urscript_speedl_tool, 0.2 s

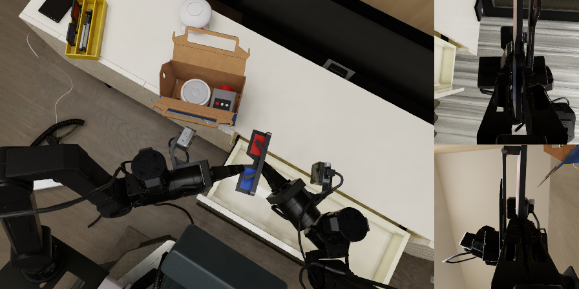R 86 628 72, -64 -5 77, -13 99 -5, 5. L 47 625 61, 97 10 22, 9 -99 6, 11. Camera 869, 0 98 18, 100 0 0

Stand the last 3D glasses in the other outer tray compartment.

speedl(in_tool([0.001, 0.009, 0.000, 0.00, 0.00, 0.00]), a=5) # right
rq_move(255) # right
speedl(in_tool([0.001, -0.002, -0.004, 0.00, 0.00, 0.00]), a=5) # left
rq_move(255) # left
